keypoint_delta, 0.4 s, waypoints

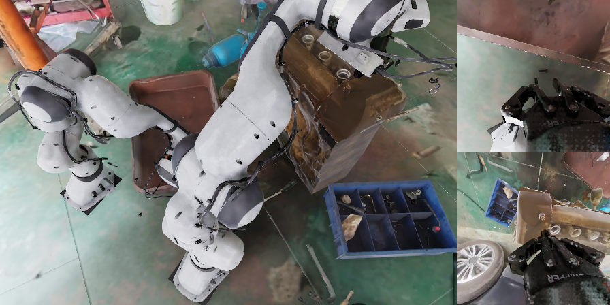R 333 538 559, 20 97 16, -63 1 78, 7. L -124 1128 453, -8 99 15, 90 0 44, 44. Camera 1198, 0 86 51, 100 0 0

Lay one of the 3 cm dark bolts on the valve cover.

R513496498494500506503499497 L503512497496499499504500503
